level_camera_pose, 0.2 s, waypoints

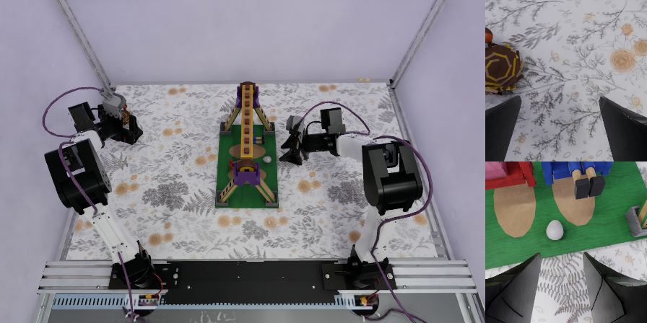R 123 880 555, -90 41 17, 19 0 98, 45. L -411 883 665, 36 50 79, 91 -1 -42, 88. Camera 944, -1 86 51, 100 1 0
R531720389410541517519500598045 L397721416536550579591499458088

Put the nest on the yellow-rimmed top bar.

R530718388409537516517500599045 L386720425521543588597501476089
